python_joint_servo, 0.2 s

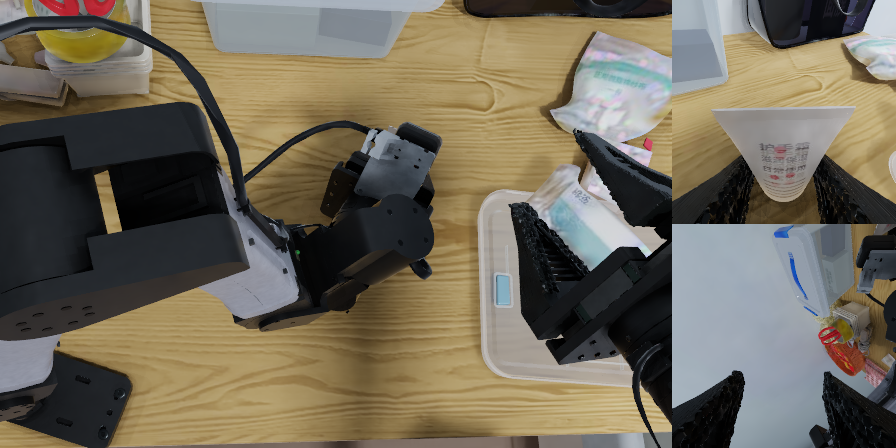R joints 6 35 58 -44 -32 111, 199 -119 339, 73 61 -30, -54 25 -80, 57. L joints -55 112 37 46 -40 -23, 328 -49 37, 90 -19 -39, -18 -98 7, 42. Camera -2 -1 707, 34 0 -94, 30 -95 11
right.servo_j([0.109, 0.613, 1.020, -0.772, -0.551, 1.936])
right.gripper.move(0.057)
left.servo_j([-0.957, 1.950, 0.641, 0.800, -0.691, -0.402])
left.gripper.move(0.042)

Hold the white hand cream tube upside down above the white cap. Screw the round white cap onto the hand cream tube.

right.servo_j([0.109, 0.613, 1.020, -0.772, -0.551, 1.937])
right.gripper.move(0.058)
left.servo_j([-0.947, 1.957, 0.635, 0.777, -0.790, -0.404])
left.gripper.move(0.000)
